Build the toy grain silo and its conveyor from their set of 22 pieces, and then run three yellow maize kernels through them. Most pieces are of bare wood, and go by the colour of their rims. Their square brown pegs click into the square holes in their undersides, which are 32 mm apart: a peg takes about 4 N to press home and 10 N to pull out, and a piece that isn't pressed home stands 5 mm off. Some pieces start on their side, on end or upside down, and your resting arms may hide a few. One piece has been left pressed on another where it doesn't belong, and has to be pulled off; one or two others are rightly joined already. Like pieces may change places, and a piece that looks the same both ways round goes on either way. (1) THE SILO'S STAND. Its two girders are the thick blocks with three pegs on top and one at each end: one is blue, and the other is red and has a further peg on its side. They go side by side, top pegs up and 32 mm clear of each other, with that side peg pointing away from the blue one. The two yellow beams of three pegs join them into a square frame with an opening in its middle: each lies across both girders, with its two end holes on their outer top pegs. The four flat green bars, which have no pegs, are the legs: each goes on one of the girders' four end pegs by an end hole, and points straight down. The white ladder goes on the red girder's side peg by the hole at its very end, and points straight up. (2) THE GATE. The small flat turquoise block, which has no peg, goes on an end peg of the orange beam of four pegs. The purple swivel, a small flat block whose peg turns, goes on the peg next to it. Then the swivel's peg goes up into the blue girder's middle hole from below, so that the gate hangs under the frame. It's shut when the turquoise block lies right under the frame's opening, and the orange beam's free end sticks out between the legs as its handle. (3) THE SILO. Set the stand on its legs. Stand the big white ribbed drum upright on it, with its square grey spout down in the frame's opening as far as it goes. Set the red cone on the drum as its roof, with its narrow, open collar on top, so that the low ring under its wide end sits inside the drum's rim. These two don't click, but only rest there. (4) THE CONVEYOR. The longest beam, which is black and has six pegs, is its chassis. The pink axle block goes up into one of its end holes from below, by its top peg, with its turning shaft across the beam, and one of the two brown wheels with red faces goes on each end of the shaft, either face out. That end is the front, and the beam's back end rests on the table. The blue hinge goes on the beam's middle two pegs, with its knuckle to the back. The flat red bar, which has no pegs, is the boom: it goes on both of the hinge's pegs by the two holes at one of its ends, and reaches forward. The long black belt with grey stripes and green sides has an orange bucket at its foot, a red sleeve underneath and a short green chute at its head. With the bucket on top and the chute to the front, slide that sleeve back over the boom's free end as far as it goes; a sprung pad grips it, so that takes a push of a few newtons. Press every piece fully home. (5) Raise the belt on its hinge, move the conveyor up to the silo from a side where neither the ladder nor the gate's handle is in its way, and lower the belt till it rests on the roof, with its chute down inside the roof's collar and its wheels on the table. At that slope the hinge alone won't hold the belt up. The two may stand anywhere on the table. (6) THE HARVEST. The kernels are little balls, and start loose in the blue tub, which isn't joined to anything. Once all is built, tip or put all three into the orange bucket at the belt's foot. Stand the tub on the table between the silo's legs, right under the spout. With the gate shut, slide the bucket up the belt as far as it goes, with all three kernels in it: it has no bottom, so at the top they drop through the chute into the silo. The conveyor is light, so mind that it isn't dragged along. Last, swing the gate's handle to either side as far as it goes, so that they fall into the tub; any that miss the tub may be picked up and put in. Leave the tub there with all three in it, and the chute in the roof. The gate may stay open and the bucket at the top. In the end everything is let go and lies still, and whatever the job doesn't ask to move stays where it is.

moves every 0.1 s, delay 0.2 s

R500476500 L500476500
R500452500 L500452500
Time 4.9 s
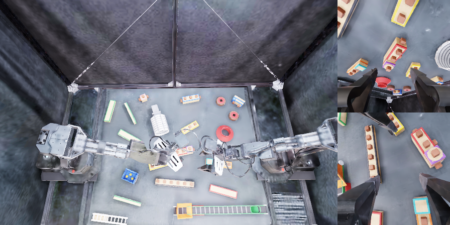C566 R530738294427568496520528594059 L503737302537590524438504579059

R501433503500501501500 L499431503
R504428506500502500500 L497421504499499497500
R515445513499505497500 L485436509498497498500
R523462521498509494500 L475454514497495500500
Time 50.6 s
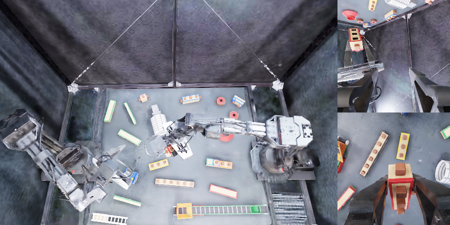C566 R498709300470593477451506587031 L461688295552532579419489558056

R521549511509499484490 L487503513497488511500
R522550511509500483490 L487504513496489511500
R522549511509500483490 L486504513496489510500
R522548511509499484490 L486503513495489510500
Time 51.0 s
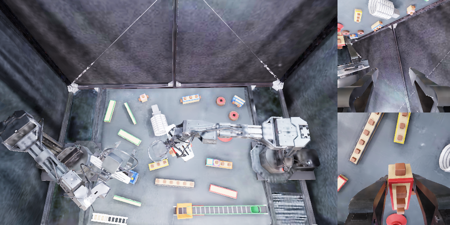C566 R504721304484598487451503587031 L456690299536541583414480547056

R523548512510499484490 L486504514494489510500
R523547511510499484490 L486504514494490510500
R524548511509499484490 L485504513493490510500
R524547512509499484490 L485504513492490510500
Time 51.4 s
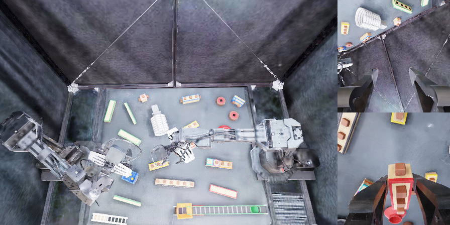C566 R510734307499600498451501587031 L451691303520550584412471538056

R524546512509499484490 L485503514491490509500
R519548509507499487490 L482503517489489509500
R515549507505499490490 L479504518487488510500
R511537504503499493490 L484503514490491507500
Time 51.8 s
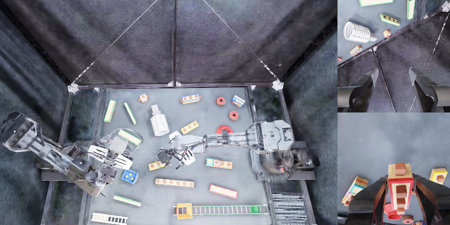C566 R516747310514599508451500587031 L446693308503559580412463531056

R509528504502499495490 L483504515489491506500
R508523503501500496490 L480505517486491507500
R508519502501500496490 L475506522482489507500
R508513502501500496490 L474507523481489506500
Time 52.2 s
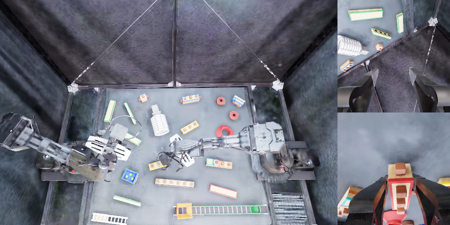C566 R517756311517598511450499587031 L441695312490568573413458527056

R508510502501500496490 L473509523479490504500
R508509502501499496490 L472510523479491503500
R508509502501499496490 L471512524478492501500
R508509502501499496490 L470512524478493498500
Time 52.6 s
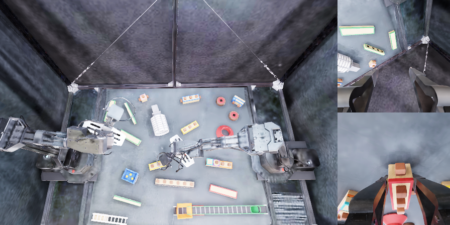C566 R517759311517598511450499587031 L430697321475583551414458527056

R506507502 L470513525479494495500
R503504502 L470513525479495492500
R502502501 L480510517486496494500
L481510516489496492500
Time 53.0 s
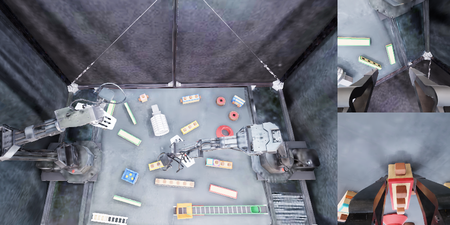C566 R519761312520597512450500587031 L420700330475593525411468532056

L483510515489499491500
L480510517489498491500
L488507511493498494500
L492506509495499494500
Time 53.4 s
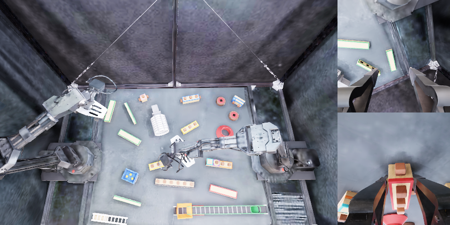C566 R519761312520597512450500587031 L412703337484598511408481533056

L493506508496500493500
L491506509496499493500
L492505508496498494500
L494504507497499495500
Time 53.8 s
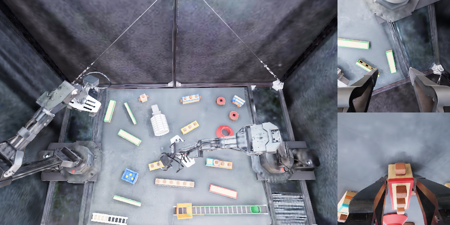C566 R519761312520597512450500587031 L408704340491599505406490534056

L496505506497500496500
L497505506497500496500
L496505506496500496500
L497504505497500496500
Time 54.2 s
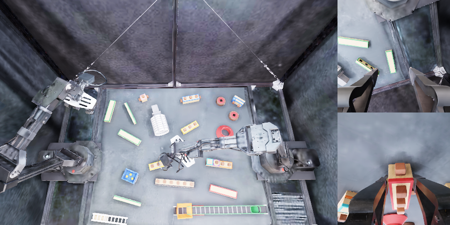C566 R519761312520597512450500586031 L405705343496600502406496533056

L499503504498500497500
L501503502
L502502502
L502501501
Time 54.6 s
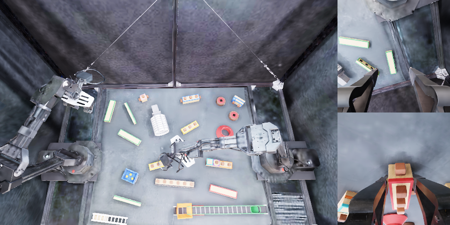C566 R519761312520597512450500586031 L403705344499600500406500533056

L502501501
L501501502
hold
hold
